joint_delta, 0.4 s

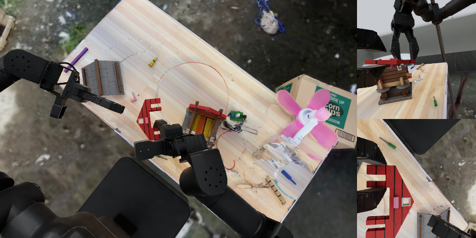R joints -79 -29 79 -117 -12 38 71, 362 101 206, -8 41 -91, 68 69 25, 46. L joints -120 96 -125 -100 -51 -63 31, 346 257 245, 29 -94 -20, 12 25 -96, 26. Camera 342 -12 985, 14 11 -98, 62 -78 0

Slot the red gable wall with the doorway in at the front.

R494496493499497498506455 L507489489485517527484499
